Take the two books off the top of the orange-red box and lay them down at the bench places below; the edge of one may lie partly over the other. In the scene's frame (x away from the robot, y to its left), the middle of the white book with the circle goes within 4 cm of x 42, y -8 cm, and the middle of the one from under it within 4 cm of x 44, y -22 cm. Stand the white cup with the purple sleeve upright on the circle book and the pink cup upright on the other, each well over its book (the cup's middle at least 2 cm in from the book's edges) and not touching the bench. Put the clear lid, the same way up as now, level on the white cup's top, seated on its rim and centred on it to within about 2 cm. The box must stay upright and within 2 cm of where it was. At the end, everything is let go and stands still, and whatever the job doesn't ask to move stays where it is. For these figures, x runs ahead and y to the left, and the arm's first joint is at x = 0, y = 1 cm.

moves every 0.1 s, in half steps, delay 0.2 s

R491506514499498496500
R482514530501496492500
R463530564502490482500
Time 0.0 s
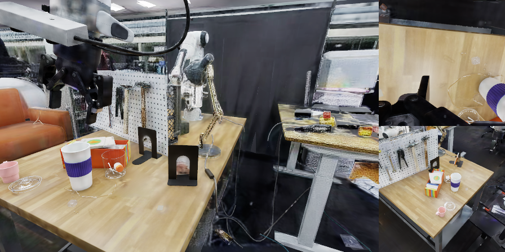C518 R435527340474596505408473527088e371432254

R445544594502486473500
R428556620500484466492
R418564631499482462492
R418568638501482458491
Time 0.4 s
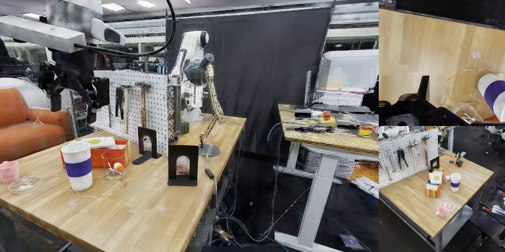C518 R429531352483598504404483520086e371431257

R420570638501480456500
R422570639501480458494
R424570641501480458500
R425570644501482458493
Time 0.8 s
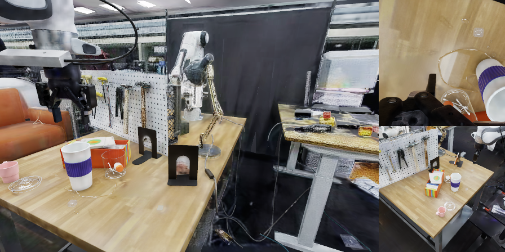C518 R415541372504600504400504508076e372429267

R424568652502482461500
R423568658502480461494
R421570664501480463500
R419572667503482463493
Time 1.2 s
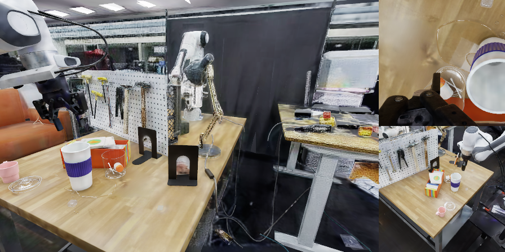C518 R401551393529596507404529495067e374430288

R417574669503482463500
R419574667501482463494
R420572666500484460500
R427566657501486463494
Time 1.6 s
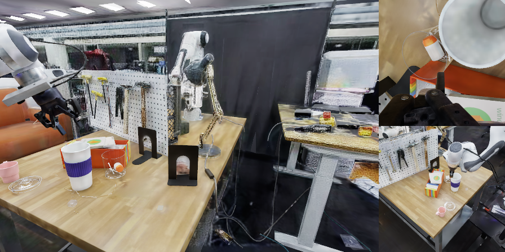C518 R390560412543589513412545485062e376435307

R431562650501488463500
R451550621501492471500
R467538597502494475500
R488522563503498484500
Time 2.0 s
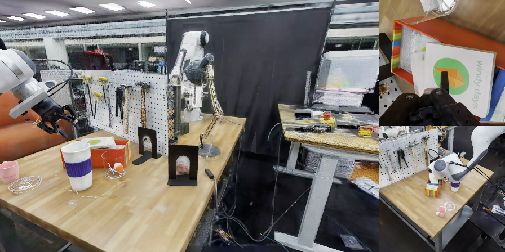C518 R378569432556581518422559477056e374445327

R502508540502502488500
R510498522502504492500
R510492514502504492500
R510490507502504494500
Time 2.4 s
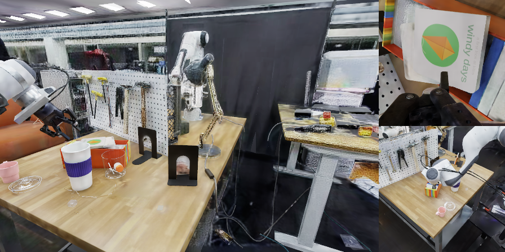C518 R375573439559579519425562476056e372452335

R509492505502502494500
R505496504
hold
hold
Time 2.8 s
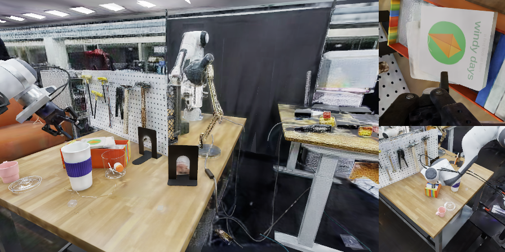C518 R376571440560577519426563476056e372452336

hold
hold
hold
hold
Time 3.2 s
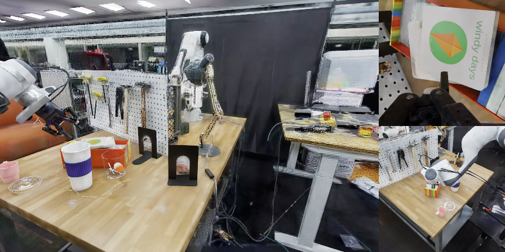C518 R377572440561577519427564477056e372453336

R508510502500502500500
R517522505
R524534510500504500500
R528544511
R522544511
R515538511
R515526511
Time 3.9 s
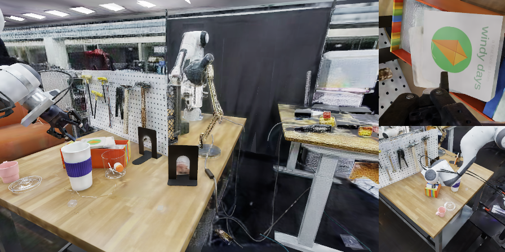C518 R381576440563576517427565478056e372455338

R522514511
R528508511503498505500
R530506510502498507500
R523508507502498507500
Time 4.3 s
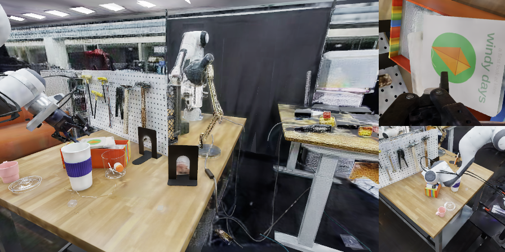C518 R385579441564575516428566479056e373457340

R515510507502496507500
R511520506500496506500
R513530504500496506500
R518538504500496506500
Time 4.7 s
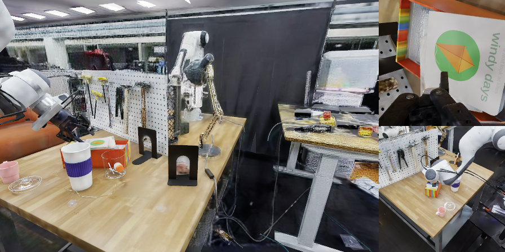C518 R388579441565575516428567480056e374457340

R522542505499496508500
R519532506501496509500
R514522509501496509500
R506510508502496507460
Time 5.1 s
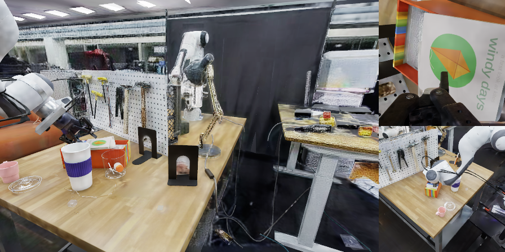C518 R392584441565575516428566479056e374459341

R501504509502496507460
R498502508502496507460
R496500505502496507460
R494486505502496507466
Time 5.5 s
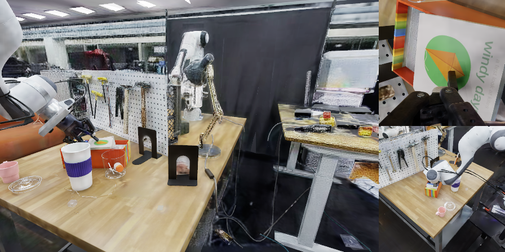C518 R393584441565575516428566479035e375459342

R493476502502496507466
R497458501500496506468
R502444501499496508470
R511436499498496508472
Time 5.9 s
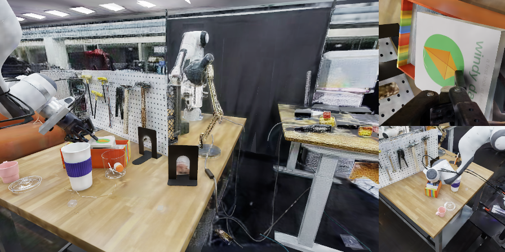C518 R393580443565574518428567481027e375457340

R520434496496496507475
R529440495494496506478
R532448491493496508481
R521460486493496508484
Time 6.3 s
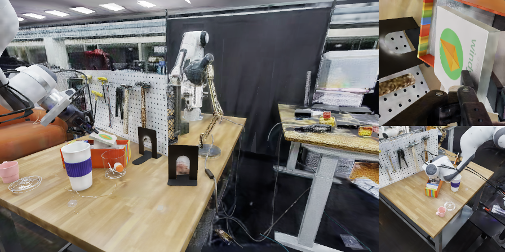C518 R396571445565574519428567482016e376455338

R509466484493496508486
R497480482493496508488
R491488482494496506488
R491492482494496506488
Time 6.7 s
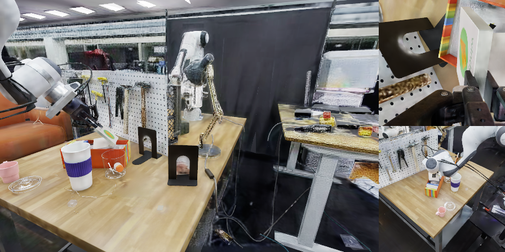C518 R400566446564574518428567481012e377453336

R491492482494496506490
R491492482494496506490
R493492483496498507490
R495492484496498505490
R498492487
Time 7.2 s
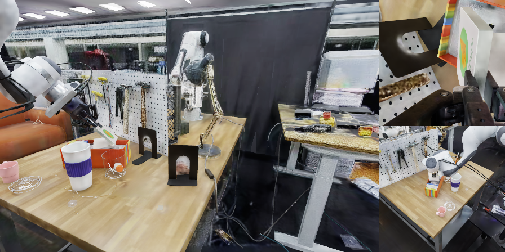C518 R399566445563576518427566480012e377452335

R501496492
hold
hold
R497506503
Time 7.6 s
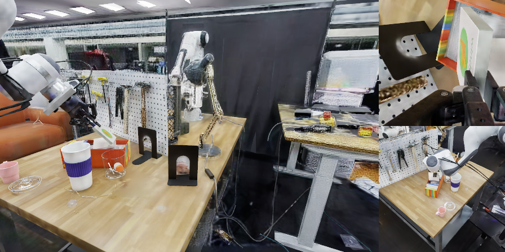C518 R399565443563576517427565478012e378450334

R498504506
R498504506
R501502504
R501502504
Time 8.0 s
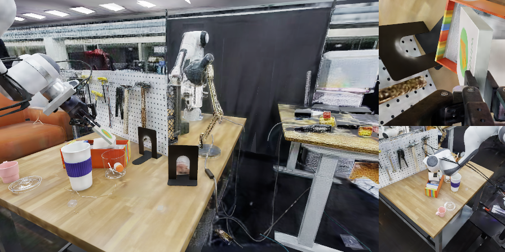C518 R398565443562577517427564478012e378450334

R501502504
R501502504
R501502504
R501502504
R501502504
R501502504
R501502504
R501502504
R501502504
R501482503
R501462503
R509440486
R517424468500502500490
R537436424499506497490
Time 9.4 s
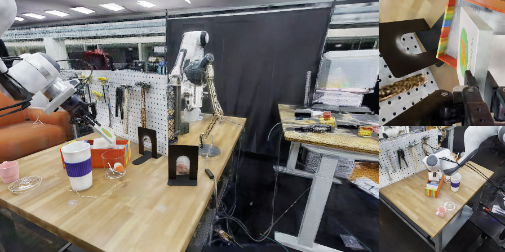C518 R399562445561577518426564480012e378449332

R553454385499510497490
R569478342497514497490
R580492315500516500490
R582498301502518501490
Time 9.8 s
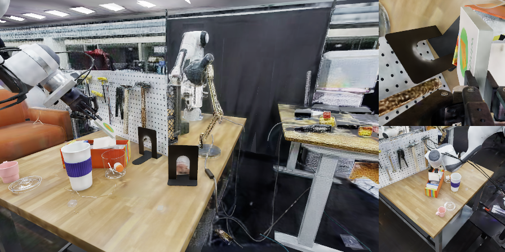C518 R407557434563576515426564483012e379443324

R583496298504518499490
R583494298506518500490
R580492301507518498490
R579494303507516498490
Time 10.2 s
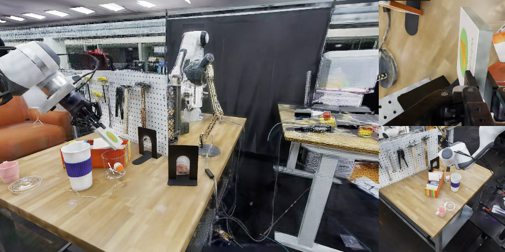C518 R418559412563577509424564489012e380436312

R578496307509516499490
R574508314509516499490
R570520321509516499490
R555544347507512498490
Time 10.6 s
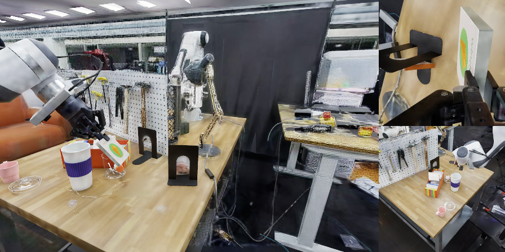C518 R434561383564577503423564499012e380431298

R542564373507510498490
R522590417505506497490
R509612452
R500620479
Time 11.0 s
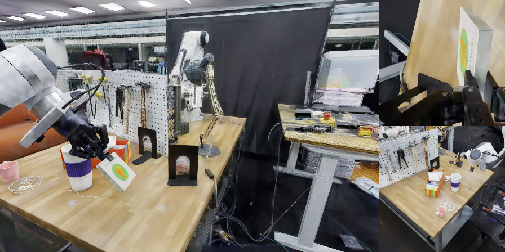C518 R441569367565576501424564504012e382431295

R497624495
R501604504
R503584509
R500560513
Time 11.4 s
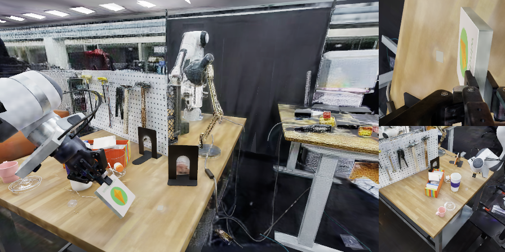C518 R440587362565576500424565504012e388435307

R496544513
R494536513504498499514
R500500500500500500514
R500500500500500500514
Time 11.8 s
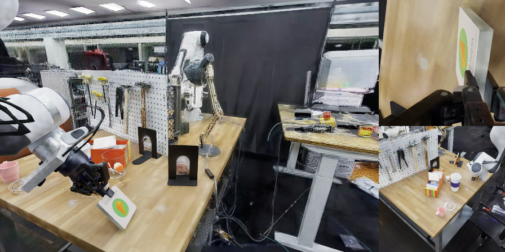C518 R441592363564576500424564505012e391438314

R500496500500500500505
R500494500
R499494497
R499494497
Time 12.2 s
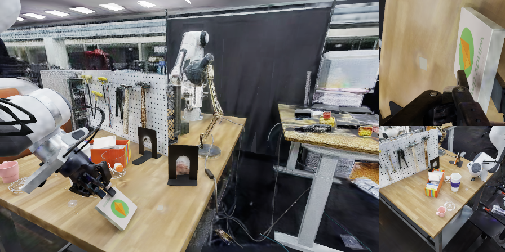C518 R441592363564576500424564505026e391438314

R499496497
R496502499502498501506
R494508500502498501506
R493518502502498501512
R492526504503498499507
R495542503503498499509
R498554506
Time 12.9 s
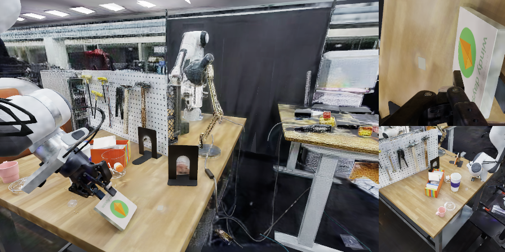C518 R440593363564577500423564505039e391439315

R498558508
R499556508
R491542510
R484526512
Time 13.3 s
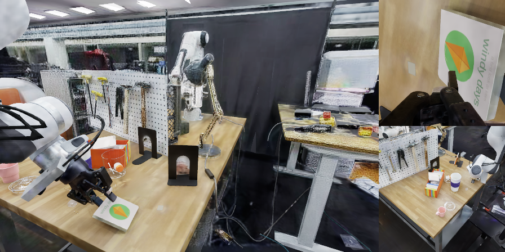C518 R440599362563577500423563505043e393442320

R464510514
R447498515503498497500
R453482510
R463470503502500494500
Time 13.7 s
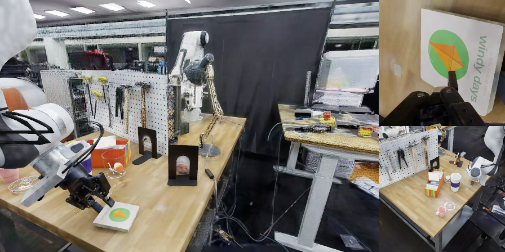C518 R435603364562578501422562504043e392444323

R482468496502500492500
R495470490501500492500
R500474487501500492500
R502480486499500491500
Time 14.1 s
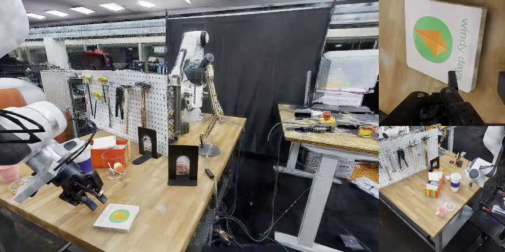C518 R431601366562579502421562505043e391443322

R502482488498500493500
R502484488498498493500
R501486492500498494500
R500488494
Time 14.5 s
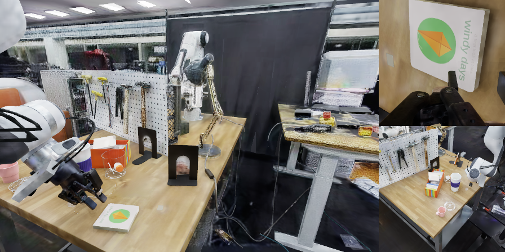C518 R431600365563578501423563505043e390442321

R501492498
hold
hold
hold
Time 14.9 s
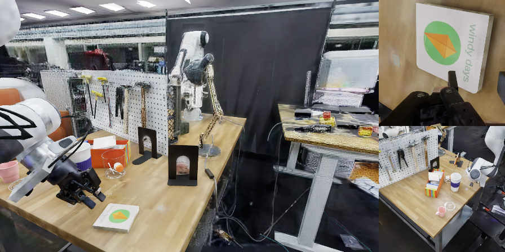C518 R431598364565576502424564505043e389441320

R499504502
R499504502
R499504502
R499504502
R499504502
R499504502
R499504502
R499504502
R499504502
R499504502
R499504502
R500504500
R499504502
hold
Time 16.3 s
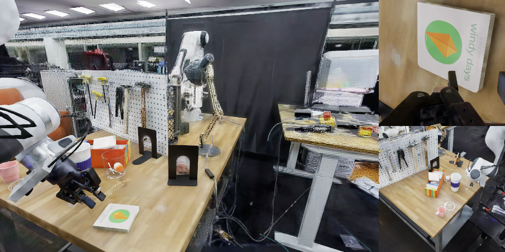C518 R431599364565576502424564505043e389441320

hold
hold
hold
hold
hold
